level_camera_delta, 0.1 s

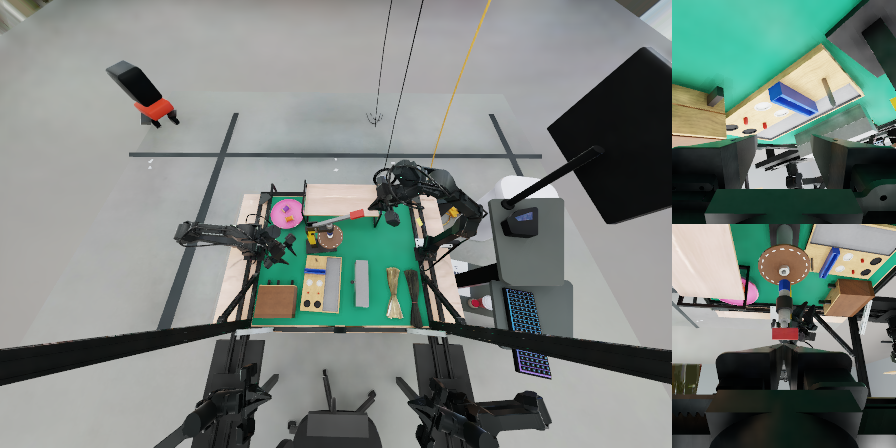R 131 627 346, -74 67 -7, 9 0 -100, 0. L -219 900 220, 63 68 -39, 67 -21 71, 49. Camera 1024, 0 91 41, 100 0 0

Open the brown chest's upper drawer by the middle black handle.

R500500500500500500500 L467516463505540515501
